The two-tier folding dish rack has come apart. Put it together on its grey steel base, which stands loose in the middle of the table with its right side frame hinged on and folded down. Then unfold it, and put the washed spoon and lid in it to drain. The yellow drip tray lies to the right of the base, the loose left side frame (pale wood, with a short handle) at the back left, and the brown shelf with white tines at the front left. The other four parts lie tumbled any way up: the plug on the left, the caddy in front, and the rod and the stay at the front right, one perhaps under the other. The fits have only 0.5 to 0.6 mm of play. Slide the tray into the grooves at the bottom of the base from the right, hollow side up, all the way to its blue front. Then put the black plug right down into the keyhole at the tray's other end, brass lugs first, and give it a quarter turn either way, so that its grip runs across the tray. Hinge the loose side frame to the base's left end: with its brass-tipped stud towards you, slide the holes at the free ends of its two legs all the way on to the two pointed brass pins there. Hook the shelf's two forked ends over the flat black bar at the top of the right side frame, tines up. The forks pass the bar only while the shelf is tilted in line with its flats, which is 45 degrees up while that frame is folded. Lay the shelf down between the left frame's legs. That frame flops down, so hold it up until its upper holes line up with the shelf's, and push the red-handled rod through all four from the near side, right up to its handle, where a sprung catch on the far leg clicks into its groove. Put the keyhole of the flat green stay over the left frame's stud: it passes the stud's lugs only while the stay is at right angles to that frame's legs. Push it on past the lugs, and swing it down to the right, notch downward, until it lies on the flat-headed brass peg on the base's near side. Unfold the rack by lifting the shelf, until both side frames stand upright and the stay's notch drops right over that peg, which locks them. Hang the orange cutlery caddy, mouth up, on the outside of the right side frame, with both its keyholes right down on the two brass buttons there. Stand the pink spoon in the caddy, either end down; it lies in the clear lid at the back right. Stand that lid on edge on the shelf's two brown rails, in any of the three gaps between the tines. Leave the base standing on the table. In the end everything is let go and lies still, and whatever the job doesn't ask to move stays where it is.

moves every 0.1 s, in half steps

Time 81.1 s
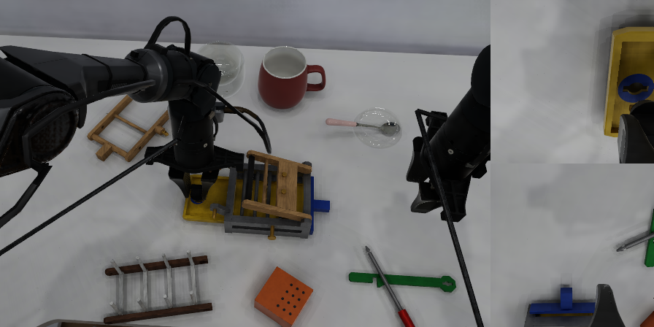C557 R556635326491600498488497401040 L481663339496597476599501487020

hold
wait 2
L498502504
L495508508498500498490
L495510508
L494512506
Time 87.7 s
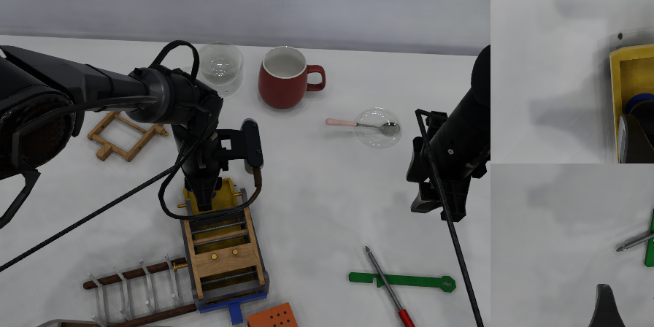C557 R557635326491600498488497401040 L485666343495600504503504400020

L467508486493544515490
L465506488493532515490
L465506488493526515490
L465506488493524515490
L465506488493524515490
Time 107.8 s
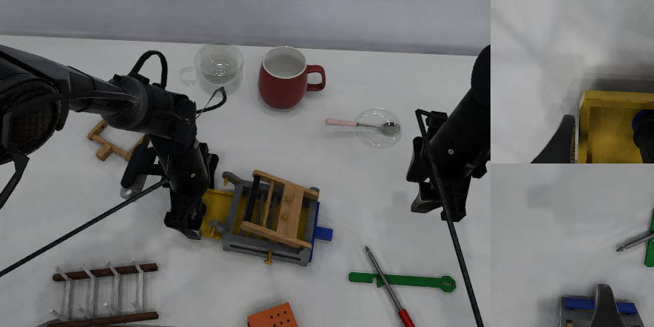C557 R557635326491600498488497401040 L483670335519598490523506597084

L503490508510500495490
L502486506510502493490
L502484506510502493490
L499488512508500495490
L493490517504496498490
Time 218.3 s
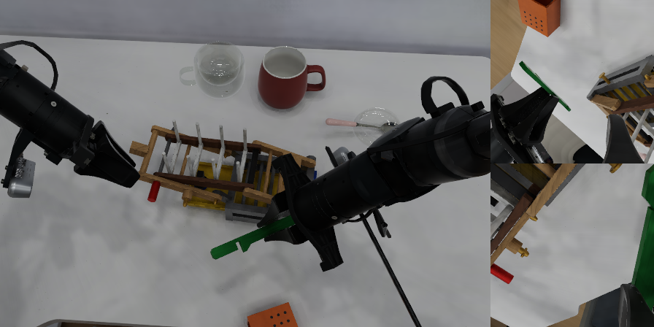C557 R504637314444583504540531414013 L464629327572567482468555577033

R417456516515476519490 L524490468473478494500
R445472510511482513490 L520492476481484493500
R472486504507490508490 L522490472477482494500
R492494503 L526488466471476492500
R496496504 L529488458463472493500
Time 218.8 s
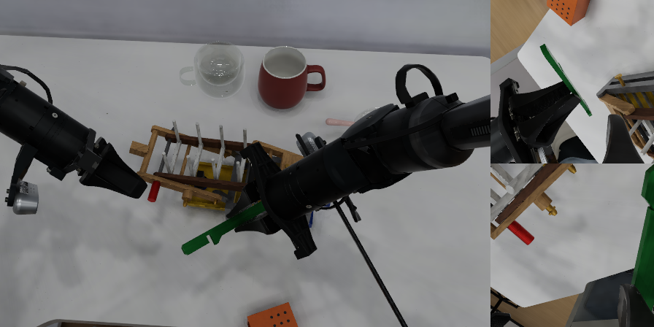C557 R496634315439579503546538420013 L467628321577562482460568562033

R496494504 L531488456461470493500
R496494504 L531486458463470493500
R496494504 L528486464467474492500
R498496502 L524488470473478494500
R498496502 L517492483482486495500
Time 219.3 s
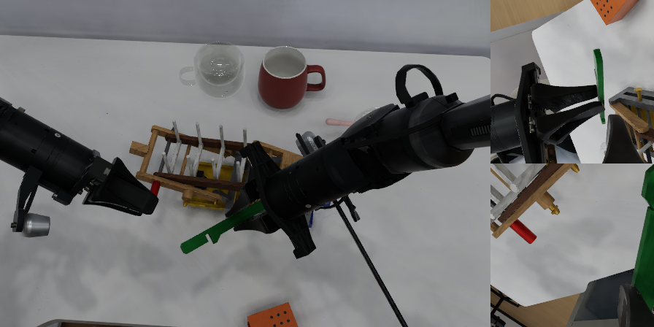C557 R496633316438579503545539420013 L471626314582556484454580539033

L515494485484488497500
L515494485486488497500
L515494481484488495500
L515494483484488495500
L515494485484486497500
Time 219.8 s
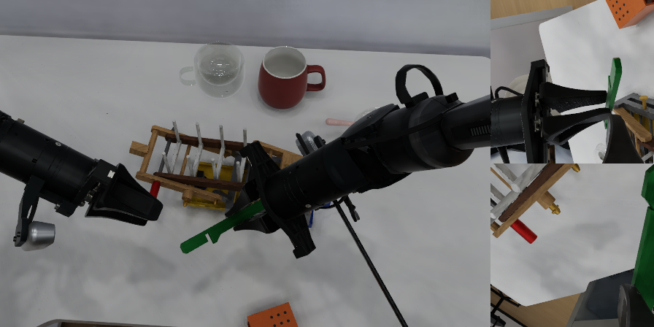C557 R496633316438579503545539420013 L473625311583553485452583528033

L513494485486488497500
L511496491490492497500
L508498495494496498500
L506500498
L506500498
L506500498
L506500498
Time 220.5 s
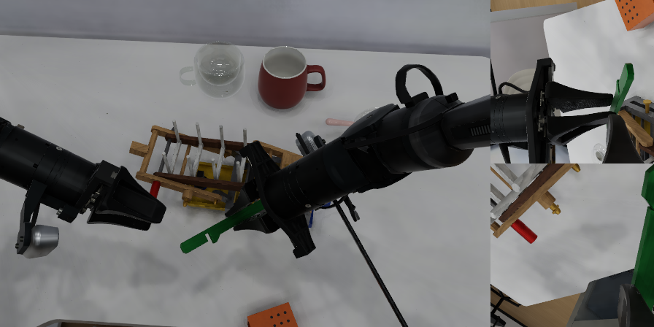C557 R496633316438579503545539420013 L474624309584552486452585524033

L504500498
hold
hold
R506502504502502498490
R511504507
R515506511504504498490
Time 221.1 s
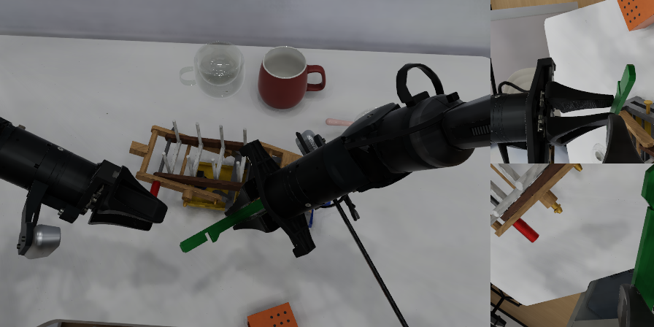C557 R496633316438578503545539420013 L475624309585552486452585522033

R515506509504504496490
R513506507
R512508505
R512508503
R512508503
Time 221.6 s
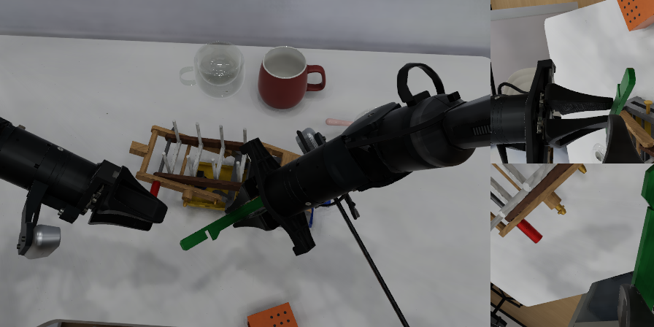C557 R496633316438578505545540420013 L475624309585552486452585522033

R512508503
R510508501
R508506501
R504504500
hold
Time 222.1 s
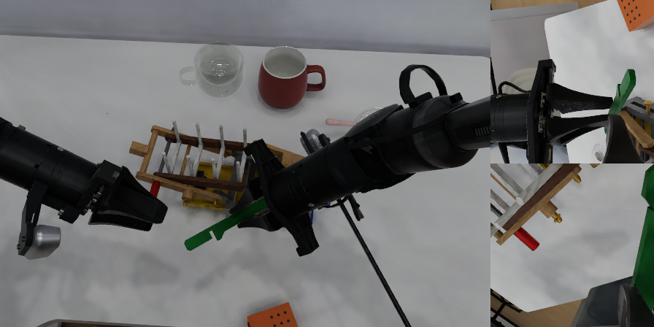C557 R497634317440579506545540420013 L475624309585551486452585522033

hold
hold
L522514494
L537524491502500502500
L535524491
L530526498504498504500
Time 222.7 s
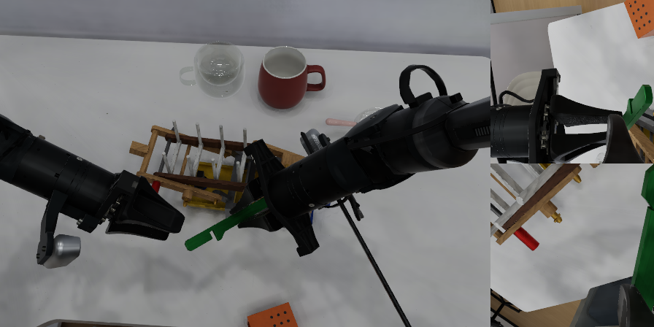C557 R497634317440579506545540420013 L480626307585550485453586522033

L526526500504498504500
L524524500504498504500
L518520501504498504500
L512518503504498504500
L510518503504498504500
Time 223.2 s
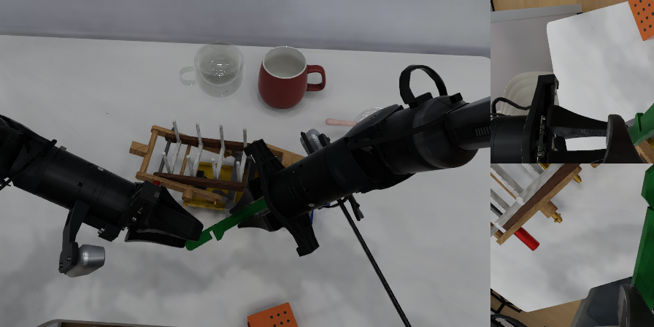C557 R497634317440579506545540420013 L485629306585551485453586521033

L512518503504500504500
L512516503504500504500
L512516503504500504500
L509514507506498504500
L505510510506500504500
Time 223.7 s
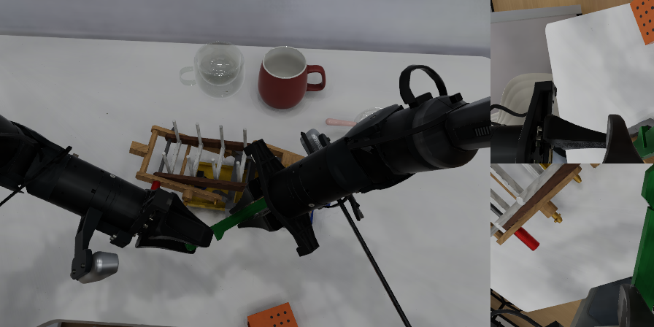C557 R497634317440579506545540420013 L488631305585551485453585521034

L501508510506500504500
L499506508506500504500
L497506510506500504500
L497506510506500504500
L499504508
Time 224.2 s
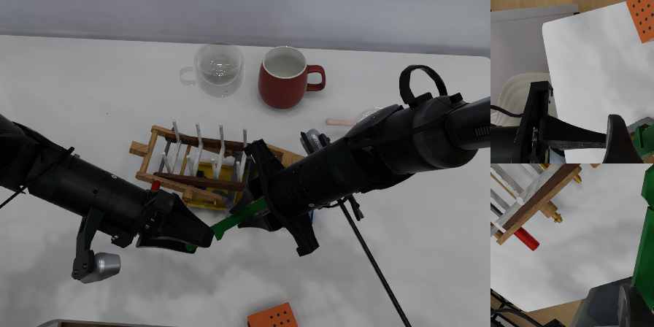C557 R497634317440579506545540420013 L488632305584552486452585522034

L498502506
L500500504
hold
hold
L500498500500500500466
